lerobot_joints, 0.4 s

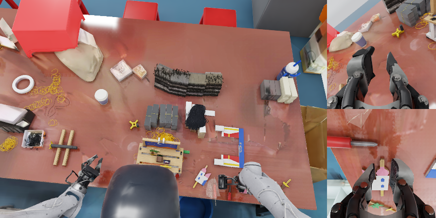R joints -24 -19 -8 -86 -69 -46 26, 323 -439 22, 0 0 -100, 100 -1 0, 25. L joints 79 -21 -23 -103 53 40 36, 363 277 171, 93 -35 -10, -35 -80 -48, 19. Camera 58 -50 1396, 44 2 -90, 8 -100 1
{"right_j1.pos": -23.6, "right_j2.pos": -18.7, "right_j3.pos": -8.0, "right_j4.pos": -86.3, "right_j5.pos": -69.0, "right_j6.pos": -45.7, "right_j7.pos": 25.7, "right_grip.pos": 21, "left_j1.pos": 79.2, "left_j2.pos": -20.8, "left_j3.pos": -22.8, "left_j4.pos": -103.1, "left_j5.pos": 53.0, "left_j6.pos": 40.0, "left_j7.pos": 35.8, "left_grip.pos": 16}

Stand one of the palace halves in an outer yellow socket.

{"right_j1.pos": -24.7, "right_j2.pos": -20.2, "right_j3.pos": -8.5, "right_j4.pos": -84.4, "right_j5.pos": -69.7, "right_j6.pos": -44.5, "right_j7.pos": 24.6, "right_grip.pos": 20, "left_j1.pos": 79.2, "left_j2.pos": -20.8, "left_j3.pos": -22.8, "left_j4.pos": -103.1, "left_j5.pos": 53.0, "left_j6.pos": 40.0, "left_j7.pos": 35.8, "left_grip.pos": 16}
